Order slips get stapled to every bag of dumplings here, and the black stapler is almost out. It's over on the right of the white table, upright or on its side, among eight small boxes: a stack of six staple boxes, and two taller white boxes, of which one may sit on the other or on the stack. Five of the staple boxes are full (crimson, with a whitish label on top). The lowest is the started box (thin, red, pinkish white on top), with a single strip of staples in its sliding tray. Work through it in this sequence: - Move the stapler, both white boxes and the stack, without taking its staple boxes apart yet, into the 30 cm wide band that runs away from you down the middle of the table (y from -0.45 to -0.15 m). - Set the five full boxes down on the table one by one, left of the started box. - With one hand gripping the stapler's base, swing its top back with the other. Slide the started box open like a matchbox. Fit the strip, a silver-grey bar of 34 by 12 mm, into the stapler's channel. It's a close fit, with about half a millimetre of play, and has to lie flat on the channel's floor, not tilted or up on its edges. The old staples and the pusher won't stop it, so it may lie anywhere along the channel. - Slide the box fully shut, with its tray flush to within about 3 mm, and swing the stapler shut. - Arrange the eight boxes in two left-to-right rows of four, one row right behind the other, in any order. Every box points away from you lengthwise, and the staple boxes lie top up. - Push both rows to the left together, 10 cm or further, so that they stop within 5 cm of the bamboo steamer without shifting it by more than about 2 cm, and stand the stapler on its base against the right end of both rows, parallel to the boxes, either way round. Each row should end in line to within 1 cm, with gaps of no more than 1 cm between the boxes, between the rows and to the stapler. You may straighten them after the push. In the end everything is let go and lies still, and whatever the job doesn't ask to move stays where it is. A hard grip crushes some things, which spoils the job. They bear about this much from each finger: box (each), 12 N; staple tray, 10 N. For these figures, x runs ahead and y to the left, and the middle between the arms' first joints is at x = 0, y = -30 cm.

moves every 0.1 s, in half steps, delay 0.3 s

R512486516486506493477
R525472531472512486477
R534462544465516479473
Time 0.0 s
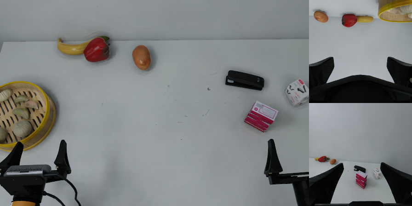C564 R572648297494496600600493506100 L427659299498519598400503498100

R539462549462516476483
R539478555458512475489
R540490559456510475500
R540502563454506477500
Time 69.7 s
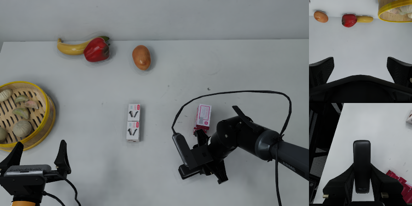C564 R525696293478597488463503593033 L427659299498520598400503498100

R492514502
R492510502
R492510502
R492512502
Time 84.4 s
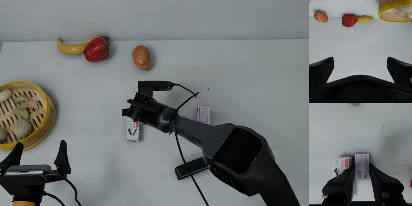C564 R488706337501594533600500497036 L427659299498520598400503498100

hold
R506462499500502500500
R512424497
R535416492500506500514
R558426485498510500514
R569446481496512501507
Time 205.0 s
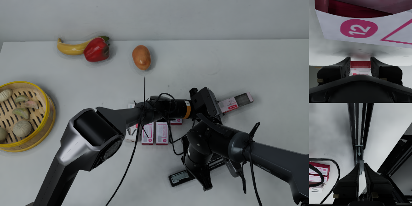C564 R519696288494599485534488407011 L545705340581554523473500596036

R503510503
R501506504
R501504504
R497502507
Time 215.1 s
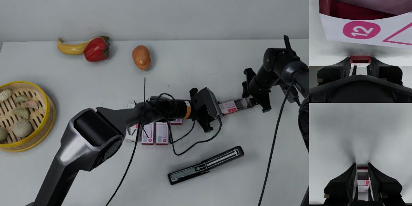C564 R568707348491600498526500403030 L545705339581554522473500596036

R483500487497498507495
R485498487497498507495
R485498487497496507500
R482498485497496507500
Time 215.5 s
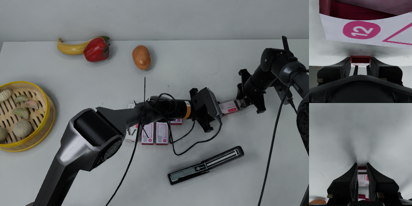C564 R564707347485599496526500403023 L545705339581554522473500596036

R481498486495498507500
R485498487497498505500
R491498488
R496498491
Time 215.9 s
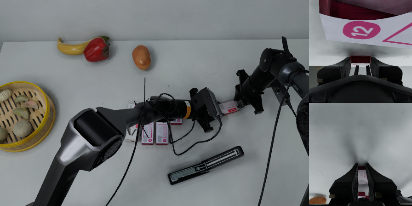C564 R561707346482598496526501403019 L545705339581554522473500596036

R500498490
R500498492
R498498492
R499498494
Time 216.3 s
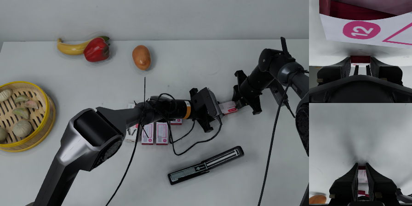C564 R560707345480598495526500403019 L545705339581554522473500596036

R499498496
hold
hold
hold
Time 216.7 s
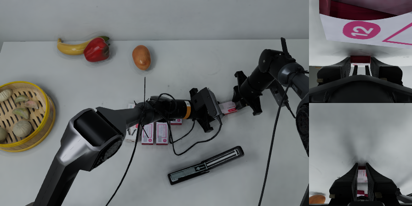C564 R560707345480598495527500404019 L545705339581554522473500596036

hold
R511478502501500494500 L500500500500500500514
R521456504503500485500 L500500500500500500514
R521426495505502485504 L493464497500500500507
R523406491505502485500 L487428495
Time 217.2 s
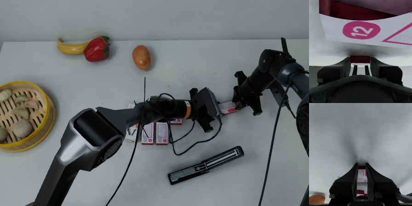C564 R560706344480598494527500404019 L545705339581554522473500596039

R521420465504500491524 L472426475
R520444442502500498522 L460440460
R521466426500500502510 L450464448
R517484445 L462478459
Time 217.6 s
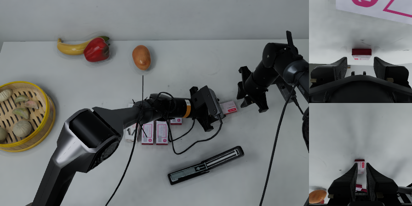C564 R562695342486599496527500404028 L544699338582554522474501597049

R509482447498500502511 L461484453500498500500
R500478443501500504511 L457486444
R497474429501500506505 L448490432500498500500
R499480447 L465490444
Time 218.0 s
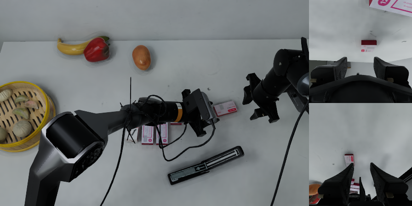C564 R563688331485599495528499404046 L537694332580555522473500596049

R487480450499500506500 L467488442
R476478446499500506500 L464486436500502498500
R467474434497500507500 L453488424
R473480451 L467488442
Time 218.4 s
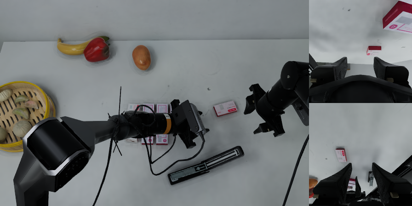C564 R562684320483598495529500404054 L529694324579557524471500596049

R465482454497502505500 L467488442502500498505
R455482453499502504500 L462488437500500498505
R445478446497502507500 L453490426
R458484460497502505500 L465492442
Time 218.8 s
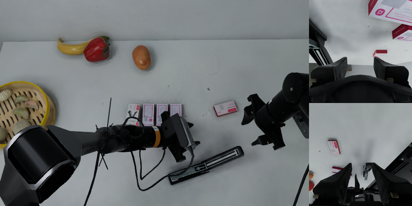C564 R558680311479598494531500405054 L521693314578558523471500596051

R469510472 L465490442502500498500
R477536480 L460490437
R479550486500504502500 L452490429500500498500
R484540500505504503500 L463492445
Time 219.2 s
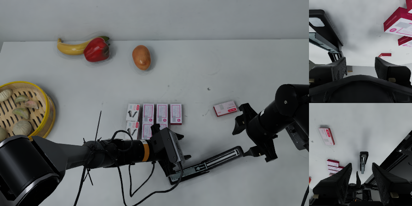C564 R550677303476597492532500405054 L514693305578559524471500596054

R490524508505504503500 L464494447
R494512511 L463496445502500498500
R498506511 L463496443
R500506510 L469496452
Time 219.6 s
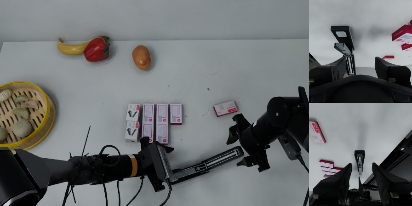C564 R547683299475596491531499405054 L507693295577559524471500596054

R500506510 L478494466502498498500
R500506510 L491504477
R500506508 L499512486
R499504506 L502516491
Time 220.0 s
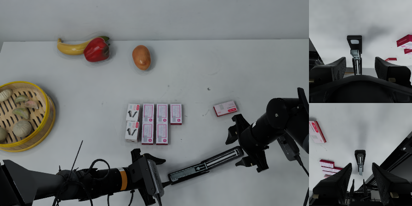C564 R547683299475596491531499405054 L501693287576560524471499596054

R501502504 L502520491
L500520490
L500520490
L500520490
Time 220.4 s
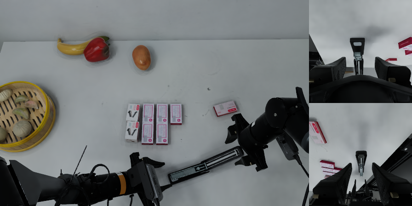C564 R547684300475596492530500405054 L501694286577559526470499595054

L500518490
L498512490
L496506491
L496504493
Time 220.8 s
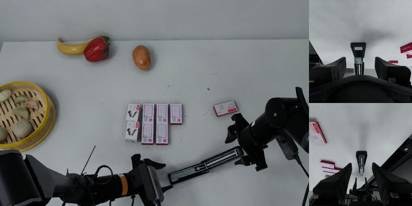C564 R547684300475596492530500405054 L502697286577559525470499595054

L496504493
L496504493
L496504493
L496502493
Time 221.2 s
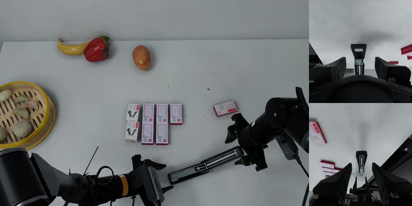C564 R547684300475596492530500405054 L502698286577558526469499595054

L499502494
hold
hold
hold
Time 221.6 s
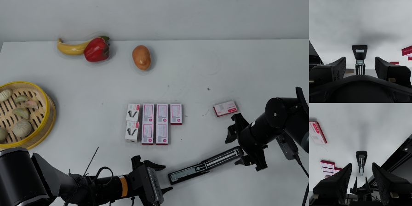C564 R547684300475596492530500405054 L501698285577559525470499595054

hold
L507512503
L511520504
L515522505
L520514508
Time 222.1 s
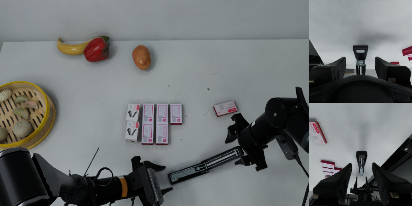C564 R547684300475596492530500405054 L501698284577559525470499595054

L518510508
L516510509
L514510507
L514510507
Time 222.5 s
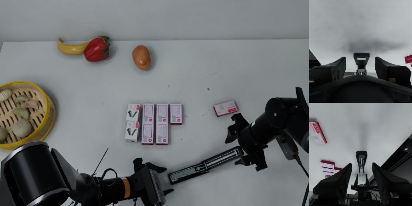C564 R547684300475596492530500405054 L502703284576560524470499595054

L514508507
L514502507
L511498506
L510496506500500498494
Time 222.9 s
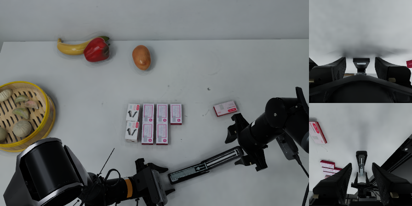C564 R547684300475596492530500405054 L503706285576560524470499595054

L507494505500500498494
L507496505500498498489
L505496505500498498489
L505496503500500498489
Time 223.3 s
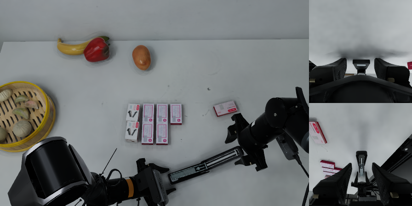C564 R547684300475596492530500405054 L504706285576560525470499595050

L502498502500500500489
L502498502500500500489
L500500502500500500491
L500500500500500500494
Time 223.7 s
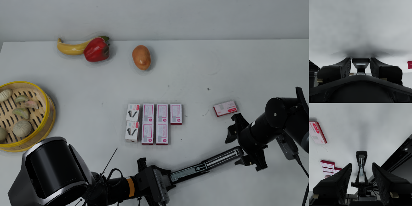C564 R547684300475596492530500405054 L505706285577559525470500595035

L500500500500500500494
L498500500500500500505
hold
hold
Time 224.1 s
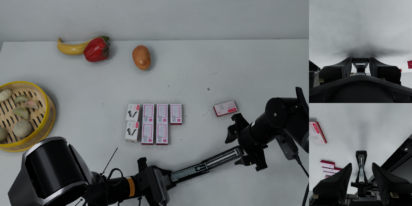C564 R547684300475596492530500405054 L505706285577559525469500595033

hold
R496524501500500500495
R494548499500498500495
R494560501
R492560502
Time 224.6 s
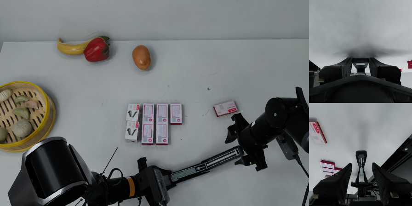C564 R547684300475596492530500405053 L505706285577559525469500595033

R495554503
R495550503
R497532503
R498516500
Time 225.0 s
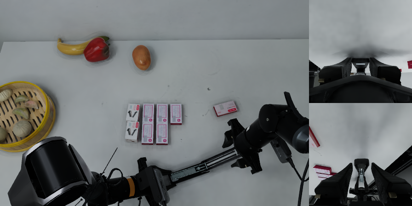C564 R546694300475597491531499405050 L505706285577559525470500595033

R498504500500500500495
R498500498500500500495
R498500498500500500495
R498500498500500500495
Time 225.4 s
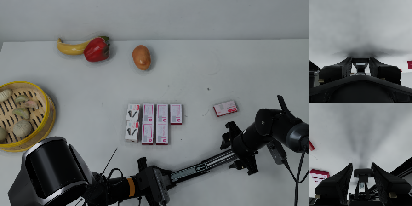C564 R546699300475597492531500405050 L505706285577559525470500595033

R500500498500500500495
R500500498500500500495
R500500500500500500495
R500500500500500500495
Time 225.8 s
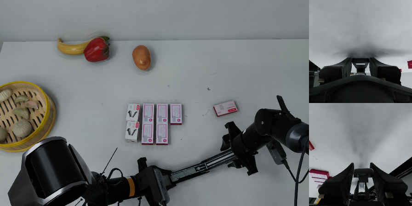C564 R546699300475597492531500405041 L505706285577559525470500595033

R500500500500500500495
R500500500500500500495
hold
hold
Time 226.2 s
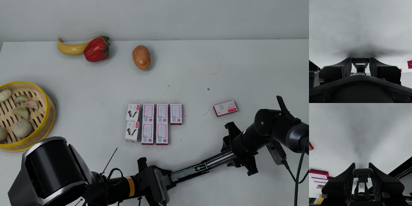C564 R546699300475597492531500405034 L505706285577559525470500595033

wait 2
R487474495
R471446490
R451432484
R440430478
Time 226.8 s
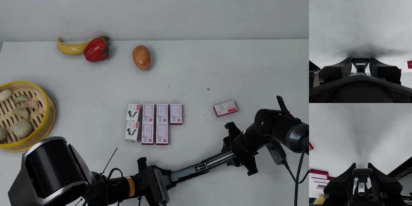C564 R546699300475597492531500405031 L505706286577559525469500595033

R429444475
R424458472
R449472483
R449486483
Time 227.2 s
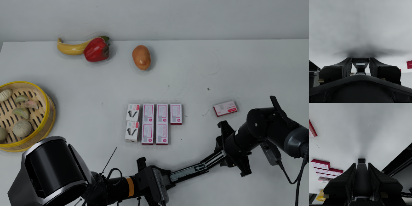C564 R538690297475597492532500405032 L504706286577559525469500595033

R440496480
R452498486
R453510490
R457518489
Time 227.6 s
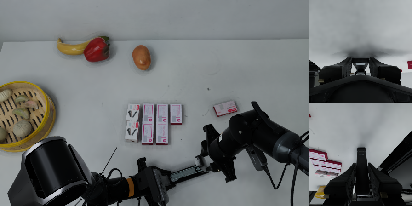C564 R528687293475597492531500405031 L505706285577559525470499595033

R455522489
R468514493
R477514497
R479516498
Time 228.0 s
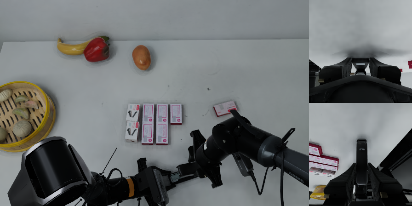C564 R520690291476597492532500405031 L505706285577559524470499595033

R479518498
R483516498
R485514497
R487514497
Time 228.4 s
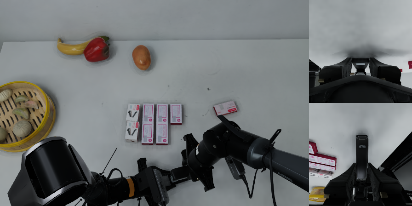C564 R516693290477597492532500405031 L505706285577559524470500595033

R487514497
R487514497
R491510498
R496506499
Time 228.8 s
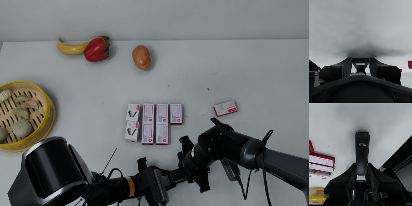C564 R514695289476597492532500405031 L505706285577559524470500595033

hold
hold
hold
hold
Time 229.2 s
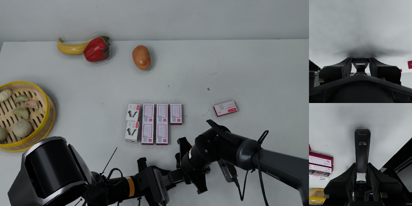C564 R513697289476597492532500405031 L505706285577559525470500595033

R500500500498500502516 L500500500500500500520
R500500500498500502516 L500500500500500500520
R500500500500500500508 L502500500500500500511
hold
hold
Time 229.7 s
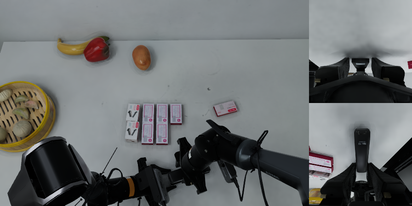C564 R513697288476597492531500405042 L505706285577559525470500595046

hold
R505466505501500496500 L480476492
R508430508504500491500 L460452486
R525434531507500486506 L443440494498492500500
R542456550508500482506 L435444502494486501500
R552480558508500480500 L435448512494484501500
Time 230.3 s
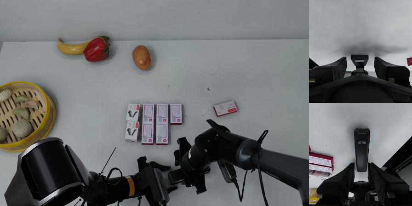C564 R513695289476597492531500405046 L504703286578557526469499595052

R555492566507502478505 L436450518496480499500
R556502568507502478505 L435452520500478498500
R556506568507502478500 L433452521500476498500
R541502548504502483500 L452470513500484498500
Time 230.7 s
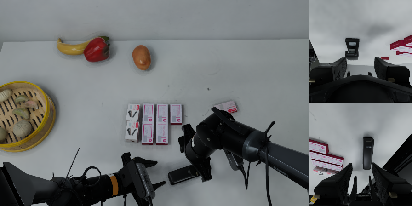C564 R518688297484599497530502405052 L495692288576556532461500592052

R541502548504500483500 L450472513502482500500
R547502557506502480500 L444466516505478497500
R553504566507502478500 L435458520507474496500
R559504571509502476500 L431462519507472496500
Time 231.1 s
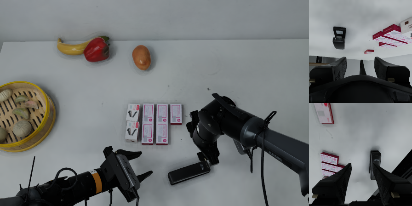C564 R525690306494600501530503405055 L487683292574553542450500587052

R561504573509502476500 L430466517508472498500
R561504571509502476500 L432470515508472498500
R561504573507504476500 L431474513508470498500
R561504573507504476500 L430480509508470498500
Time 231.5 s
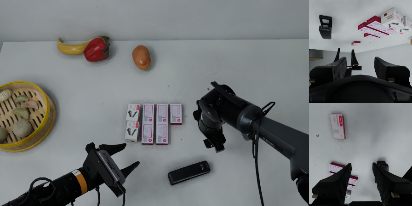C564 R532691317505600505529503404055 L477674296569546556438498579052

R561502571507504476500 L430482509508470498500
R561502571509504476500 L430486507510470498500
R561502571509504476500 L430488507510470498500
R561500571509504476500 L431490505507470496500
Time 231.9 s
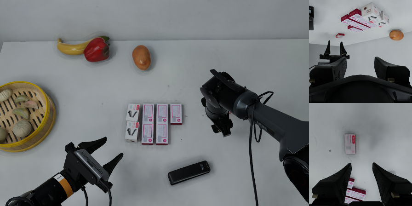C564 R541693329516598509528504404055 L467668299560539570426495567052

R543496546506504482500 L423490505509466496500
R526494523504502489500 L415490504511462494500
R514492507501502494500 L435498504507470496500
R509492504 L433496502507468494500
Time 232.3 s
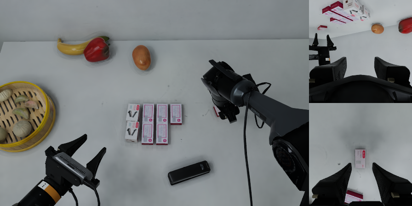C564 R549695340527595514528506404055 L456663300549531582415493553052

R509490502 L425492502508464492500
R509490502 L441496501505472493500
R509492502 L435498502501468494500
R506494501 L427494502501464496500
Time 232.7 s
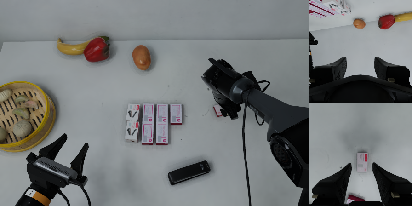C564 R550696342530594514528506404055 L446660301534523591407494536052

R502496502 L439494501502470498500
L439490501500470498500
L443486502500472498500
L443484502500470498500
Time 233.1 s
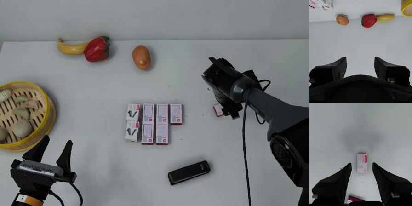C564 R551695342531594514527505404055 L436659301517520596402497518052

L457488501500478498500
L463490500498480498500
L465492499496482501500
L467492501494482501500
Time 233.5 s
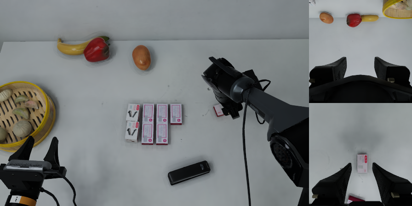C564 R551695342531594514527505404055 L428657301504520598400499504052

L469496501494484501500
L472498502494486501500
L474498502494486501500
L474498502495486503500
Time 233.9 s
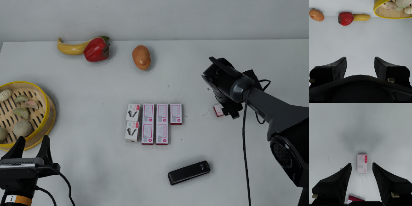C564 R551695342531594514527505404055 L423656301496521598400501495052

L478498501497488503500
L484500500497490503500
L488500501498494502500
L492500500
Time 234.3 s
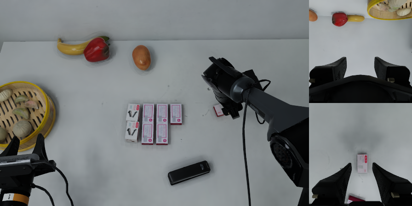C564 R551695342531594514527505404055 L420655301490523597401501490052

hold
L494500501
L496500501
hold
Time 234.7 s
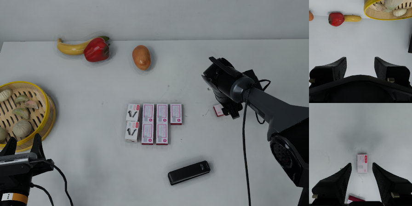C564 R551695342531594514527505404055 L419655301488524596401501487052

hold
hold
hold
R500520500496500499495
